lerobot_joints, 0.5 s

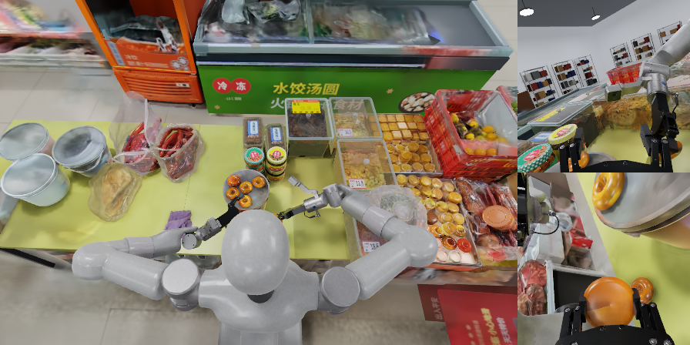R joints 88 58 -114 -97 98 35 49, 329 -62 179, -22 87 -43, 60 -22 -77, 52. L joints -77 73 127 -125 -29 -45 25, 331 66 288, 54 -82 22, -77 -58 -26, 70. Camera -121 -10 1284, 52 3 -85, 4 -100 -1
{"right_j1.pos": 87.8, "right_j2.pos": 58.3, "right_j3.pos": -113.9, "right_j4.pos": -96.6, "right_j5.pos": 97.6, "right_j6.pos": 34.7, "right_j7.pos": 49.1, "right_grip.pos": 73, "left_j1.pos": -77.0, "left_j2.pos": 73.3, "left_j3.pos": 127.1, "left_j4.pos": -124.8, "left_j5.pos": -28.7, "left_j6.pos": -44.6, "left_j7.pos": 25.0, "left_grip.pos": 99}

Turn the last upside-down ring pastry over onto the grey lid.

{"right_j1.pos": 86.2, "right_j2.pos": 55.8, "right_j3.pos": -112.8, "right_j4.pos": -93.3, "right_j5.pos": 104.2, "right_j6.pos": 36.9, "right_j7.pos": 52.9, "right_grip.pos": 15, "left_j1.pos": -66.9, "left_j2.pos": 65.1, "left_j3.pos": 121.7, "left_j4.pos": -119.9, "left_j5.pos": -10.0, "left_j6.pos": -50.7, "left_j7.pos": 44.2, "left_grip.pos": 100}
